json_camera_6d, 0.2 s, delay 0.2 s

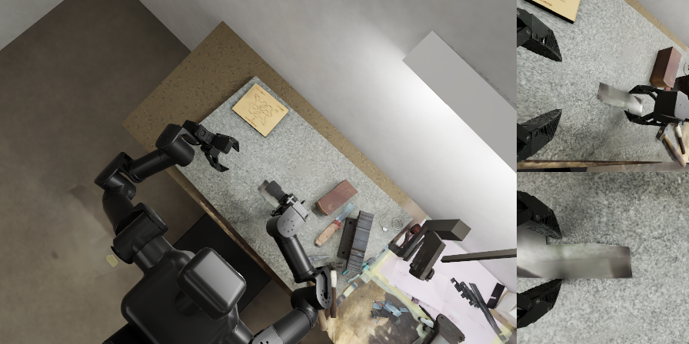R 97 146 1396, -15 5 99, 71 -68 15, 66. L -99 -46 1301, 50 40 77, -47 87 -15, 78. Camera 1407, 1 -16 -99
{"right": {"position": [0.097, 0.146, 1.396], "rotation": [-0.683, -0.727, -0.062, 0.715, -0.684, 0.146], "gripper": 0.066}, "left": {"position": [-0.099, -0.046, 1.301], "rotation": [0.729, 0.290, -0.620, -0.470, 0.871, -0.145], "gripper": 0.078}}

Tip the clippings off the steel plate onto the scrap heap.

{"right": {"position": [0.119, 0.156, 1.336], "rotation": [-0.679, -0.731, -0.067, 0.720, -0.681, 0.134], "gripper": 0.078}, "left": {"position": [-0.099, -0.046, 1.301], "rotation": [0.729, 0.291, -0.620, -0.470, 0.871, -0.145], "gripper": 0.078}}
